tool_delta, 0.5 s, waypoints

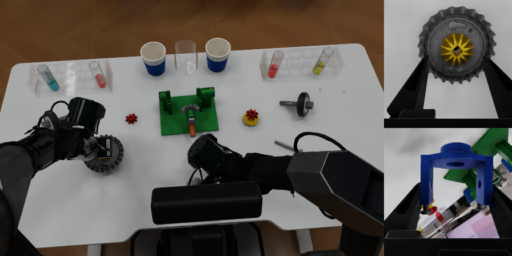R 41 739 326, -19 75 64, -71 -55 44, 73. L -253 740 329, -2 94 34, 100 0 7, 62. Camera 819, -1 88 47, 100 1 0

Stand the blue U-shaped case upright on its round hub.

R549518507513476414459 L500500500500500500499
